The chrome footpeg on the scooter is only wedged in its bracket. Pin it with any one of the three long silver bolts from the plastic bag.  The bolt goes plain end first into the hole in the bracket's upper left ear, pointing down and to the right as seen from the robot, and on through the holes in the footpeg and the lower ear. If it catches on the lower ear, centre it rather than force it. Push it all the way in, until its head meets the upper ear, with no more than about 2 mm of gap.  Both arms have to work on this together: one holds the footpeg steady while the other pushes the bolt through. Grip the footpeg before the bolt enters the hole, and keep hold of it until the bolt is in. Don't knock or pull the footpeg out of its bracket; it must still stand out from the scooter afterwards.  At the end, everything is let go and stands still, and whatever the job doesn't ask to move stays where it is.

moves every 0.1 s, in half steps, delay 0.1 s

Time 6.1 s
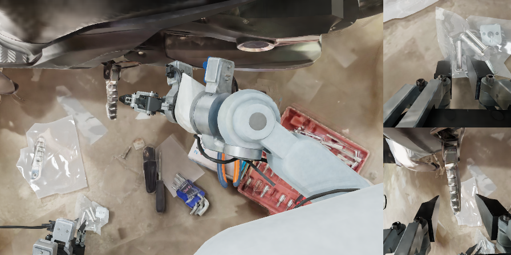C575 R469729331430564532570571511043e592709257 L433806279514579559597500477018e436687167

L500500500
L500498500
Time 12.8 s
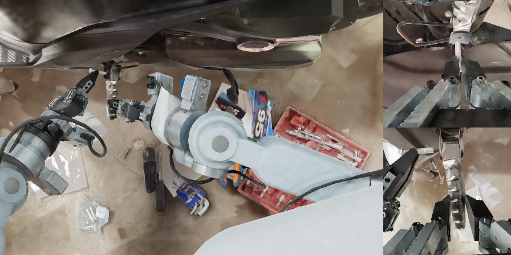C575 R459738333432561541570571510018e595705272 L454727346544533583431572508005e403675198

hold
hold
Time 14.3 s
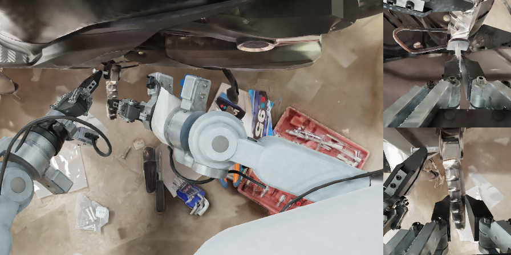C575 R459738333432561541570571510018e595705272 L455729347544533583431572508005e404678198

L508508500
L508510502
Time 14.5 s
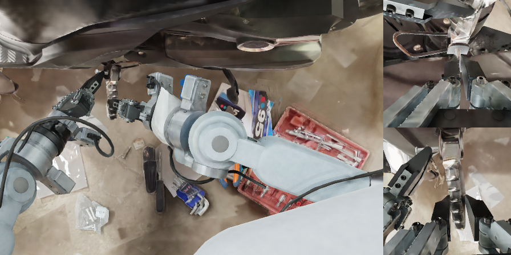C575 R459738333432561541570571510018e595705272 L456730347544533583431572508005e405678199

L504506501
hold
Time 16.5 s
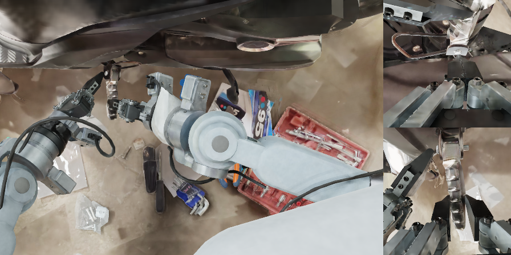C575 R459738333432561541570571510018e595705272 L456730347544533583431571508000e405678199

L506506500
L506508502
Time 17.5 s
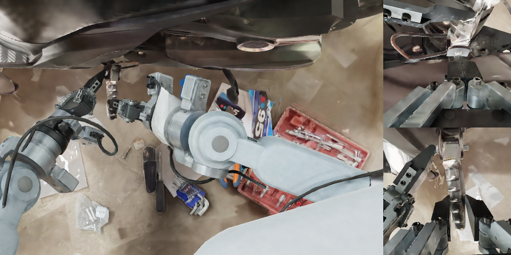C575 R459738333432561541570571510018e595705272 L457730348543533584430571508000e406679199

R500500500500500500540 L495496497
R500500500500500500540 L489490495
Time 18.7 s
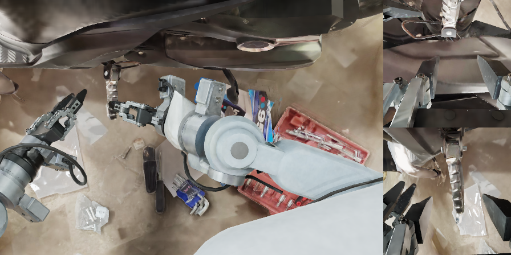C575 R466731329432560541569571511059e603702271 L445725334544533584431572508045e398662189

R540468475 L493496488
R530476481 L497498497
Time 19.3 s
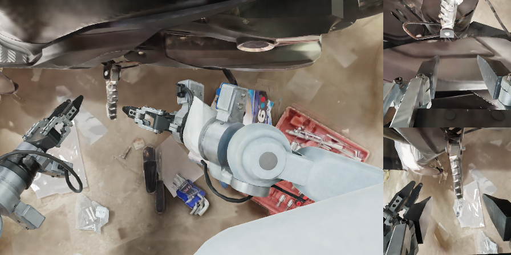C575 R473724324431559541569572511059e609700269 L444725331544533584431572508045e397659188

R504506501 L499496502
R502504501 L499496502
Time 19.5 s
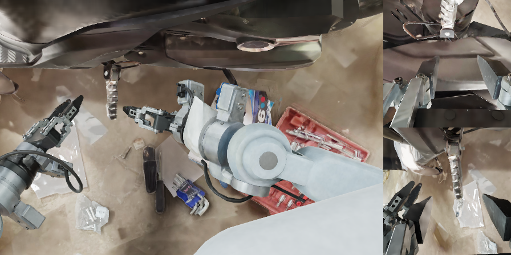C575 R473724324431560542569572511059e609700269 L444725331544533584431572508045e397659188

hold
hold
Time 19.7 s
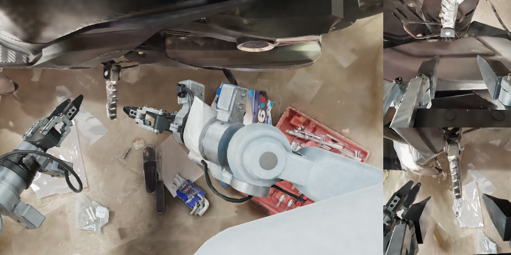C575 R473724324431560541569571511059e610700269 L444725331544533584431572508045e397659188

hold
hold
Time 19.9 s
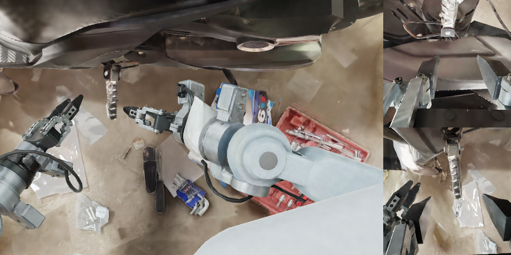C575 R473724324432560541569571511059e610700269 L444725331544533584431572508045e397659188

hold
hold
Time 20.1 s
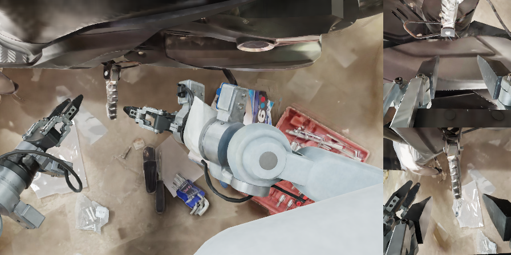C575 R473724324432560542569571511059e610700269 L444725331544533584431572508045e397659188

hold
hold
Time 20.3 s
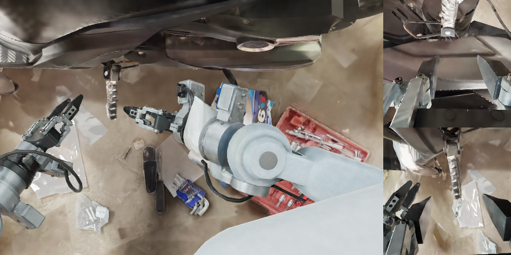C575 R473724324432560542569571511059e610700269 L444725331544533584431572508045e397659188

hold
hold
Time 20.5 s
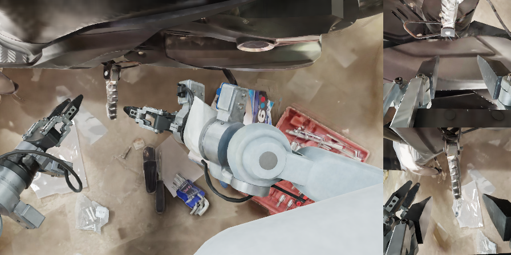C575 R473724324432560542569571511059e610700269 L444725331544533584431572508045e397659188

hold
hold
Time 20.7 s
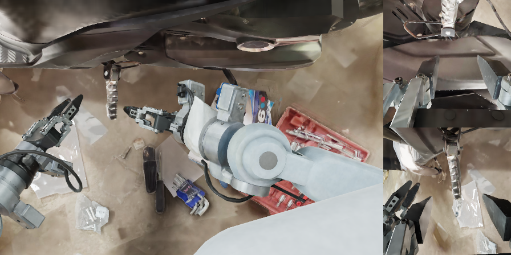C575 R473724324432560542569571511059e610700269 L444725332544533584431572508045e397659188

done
